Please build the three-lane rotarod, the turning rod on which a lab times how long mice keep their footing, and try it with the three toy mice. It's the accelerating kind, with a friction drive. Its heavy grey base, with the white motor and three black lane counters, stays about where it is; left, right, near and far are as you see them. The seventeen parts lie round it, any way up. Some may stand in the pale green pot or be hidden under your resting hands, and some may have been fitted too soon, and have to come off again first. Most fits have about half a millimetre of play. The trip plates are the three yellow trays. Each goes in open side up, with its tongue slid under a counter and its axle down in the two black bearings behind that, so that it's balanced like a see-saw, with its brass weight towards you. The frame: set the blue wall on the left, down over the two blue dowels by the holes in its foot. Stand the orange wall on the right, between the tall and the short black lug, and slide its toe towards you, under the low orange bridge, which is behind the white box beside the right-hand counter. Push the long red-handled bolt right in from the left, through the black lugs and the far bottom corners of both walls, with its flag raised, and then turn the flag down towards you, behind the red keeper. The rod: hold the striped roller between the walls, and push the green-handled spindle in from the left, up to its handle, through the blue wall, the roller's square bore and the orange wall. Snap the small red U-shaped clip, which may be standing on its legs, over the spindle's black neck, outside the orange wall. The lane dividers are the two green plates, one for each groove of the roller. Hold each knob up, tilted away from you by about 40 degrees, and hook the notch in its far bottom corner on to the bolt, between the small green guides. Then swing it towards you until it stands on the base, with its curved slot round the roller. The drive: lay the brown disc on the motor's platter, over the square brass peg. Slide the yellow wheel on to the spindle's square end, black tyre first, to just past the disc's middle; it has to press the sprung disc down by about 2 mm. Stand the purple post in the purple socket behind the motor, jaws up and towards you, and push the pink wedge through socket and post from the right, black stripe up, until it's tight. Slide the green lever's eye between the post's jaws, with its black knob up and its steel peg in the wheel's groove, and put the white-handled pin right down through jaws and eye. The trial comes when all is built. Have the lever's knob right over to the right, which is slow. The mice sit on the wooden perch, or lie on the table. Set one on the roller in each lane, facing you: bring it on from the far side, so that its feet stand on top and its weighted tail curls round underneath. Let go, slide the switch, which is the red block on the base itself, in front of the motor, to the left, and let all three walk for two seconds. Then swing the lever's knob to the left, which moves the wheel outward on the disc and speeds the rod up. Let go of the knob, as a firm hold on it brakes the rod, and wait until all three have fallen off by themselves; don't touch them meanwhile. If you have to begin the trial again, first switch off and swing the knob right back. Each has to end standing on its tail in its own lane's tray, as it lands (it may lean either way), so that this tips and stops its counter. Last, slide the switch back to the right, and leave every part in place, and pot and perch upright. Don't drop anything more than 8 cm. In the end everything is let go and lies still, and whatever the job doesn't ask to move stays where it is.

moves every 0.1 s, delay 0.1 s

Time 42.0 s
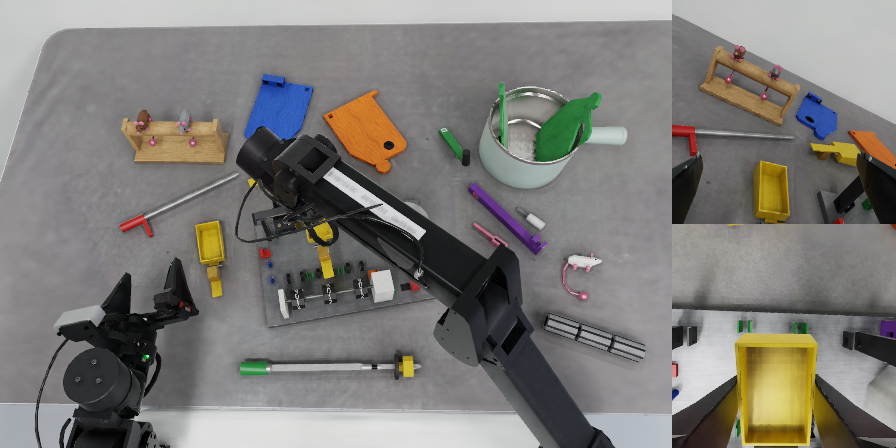C565 R487694340501596526598493521040 L428681316501518598589456507089

R500507504503502500490
R500506503502502500490
R500503503503502500490
R501501503503502500490
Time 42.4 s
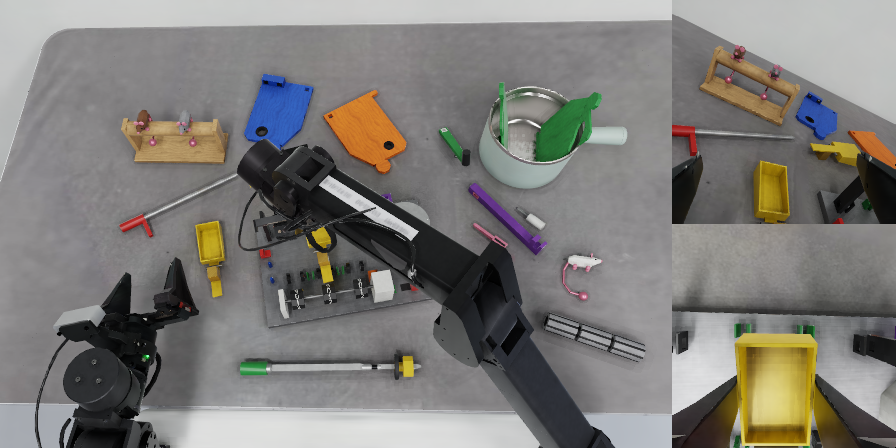C565 R487699341502596527598493520040 L428681316501518598589456507089

R502501503
R502499503
R502499503
R502498503
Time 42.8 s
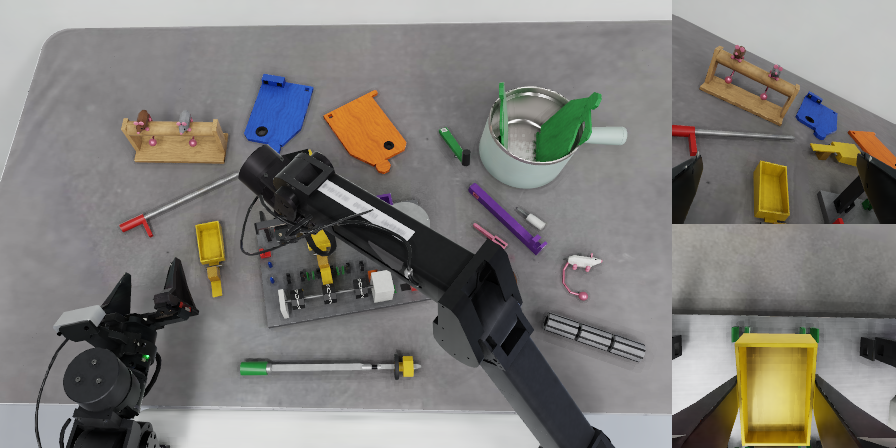C565 R487702341502596527598492519040 L428681316501518598589456507089

R502494504
R502493503
R503493503
R503492503
